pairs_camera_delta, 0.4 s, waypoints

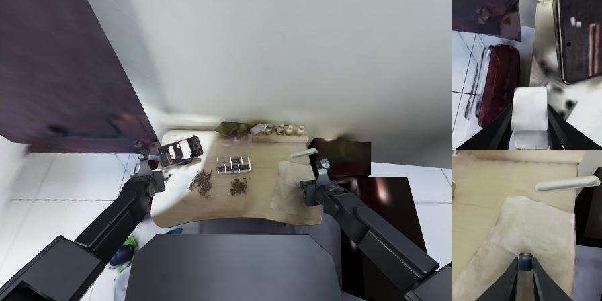R 267 115 681, -21 -16 96, 98 -10 20, 16. L -255 97 725, -7 -9 99, 99 -9 6, 36. Base. Camera 697, 0 -49 -87

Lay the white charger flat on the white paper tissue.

R: position x=+12 y=+12 z=+5 rotation rx=+0.3 ry=-0.1 rz=-0.2 grip=-15 | L: rotation rx=+0.1 ry=+0.1 rz=+0.0 grip=-12 | base forward=+0 left=+0 turn_left=+0.0
